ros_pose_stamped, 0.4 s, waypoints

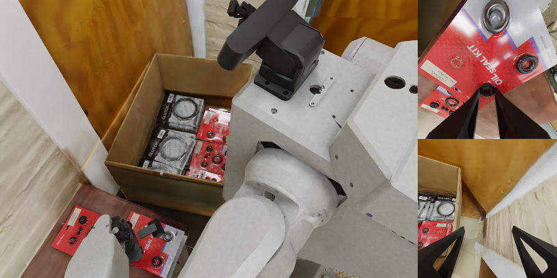R 469 -430 212, 78 3 -63, 33 -87 37, 89. L 264 336 64, 1 0 -100, -91 41 -1, 28. Camera -14 342 979, 31 -40 -86, -79 -61 0
right_pose: {position: {x: 0.4691, y: -0.4297, z: 0.2117}, orientation: {x: 0.870, y: 0.237, z: 0.422, w: 0.099}}
right_gripper: {position: 0.0889}
left_pose: {position: {x: 0.2644, y: 0.3356, z: 0.0643}, orientation: {x: -0.541, y: 0.841, z: -0.002, w: 0.002}}
left_gripper: {position: 0.0278}

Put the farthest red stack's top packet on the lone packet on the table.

right_pose: {position: {x: 0.4691, y: -0.4299, z: 0.2116}, orientation: {x: 0.869, y: 0.237, z: 0.424, w: 0.098}}
left_pose: {position: {x: 0.2626, y: 0.3342, z: 0.0394}, orientation: {x: -0.538, y: 0.843, z: -0.003, w: -0.013}}
left_gripper: {position: 0.0000}
